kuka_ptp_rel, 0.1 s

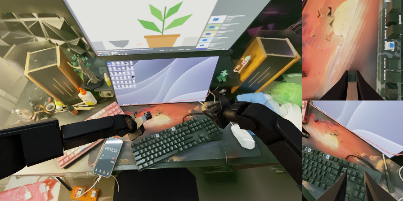R joints 4 36 16 -106 -33 19 49, 461 -205 163, 50 43 -75, 65 -76 0, 28. L joints 31 -32 -84 83 38 -4 -32, 438 69 19, 21 -45 -87, -91 -41 -1, 14. Torso joints 0. Base. Camera 218 24 655, 51 0 -86, -1 -100 -1

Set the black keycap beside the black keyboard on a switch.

R: GRIP(29.9)
L: PTP_REL {A1 0.00, A2 -0.68, A3 0.00, A4 3.34, A5 -0.19, A6 1.32, A7 -2.49}
L: GRIP(11.2)
